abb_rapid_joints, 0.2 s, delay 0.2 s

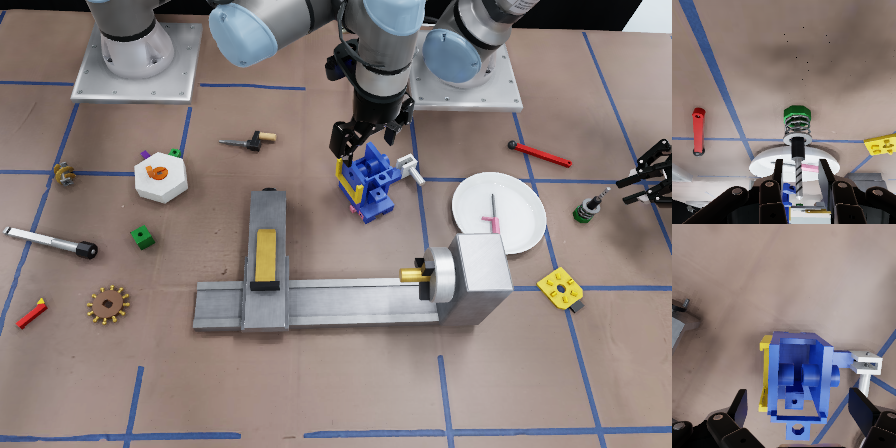R joints 132 -71 98 -118 -91 190, 354 118 133, 0 0 -100, -53 85 0, 87. L joints -30 -113 -103 -95 68 -23, 397 602 90, 2 -70 -71, 100 3 0, 32. Camera 869 17 792, -49 6 -87, 2 100 5
T_ROB_R: MoveAbsJ [132.1,-71.3,98.4,-118.0,-90.7,189.7], vmax, fine, tool0;
T_ROB_R: g_MoveTo 87.4;
T_ROB_L: MoveAbsJ [-29.8,-112.6,-102.9,-94.9,68.4,-23.3], vmax, fine, tool0;
T_ROB_L: g_MoveTo 31.7;

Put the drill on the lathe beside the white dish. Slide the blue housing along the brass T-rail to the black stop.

T_ROB_R: MoveAbsJ [132.7,-70.7,97.8,-118.0,-90.6,192.0], vmax, fine, tool0;
T_ROB_L: g_MoveTo 31.4;
